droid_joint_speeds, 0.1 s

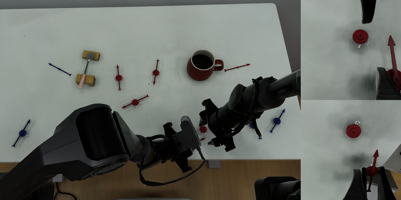R joints 26 115 -31 46 16 52, 181 -159 94, -7 20 -98, -93 -36 0, 51. L joints -68 143 -56 -3 -32 4, 160 -114 41, 24 -64 -73, -94 -35 0, 22. Camera -1 5 855, 35 0 -94, -2 -100 -1

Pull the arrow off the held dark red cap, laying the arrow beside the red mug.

[-0.01, 0.00, -0.03, -0.08, 0.02, 0.08, 0.47, -0.01, 0.00, 0.00, -0.03, 0.00, 0.01, 0.88]
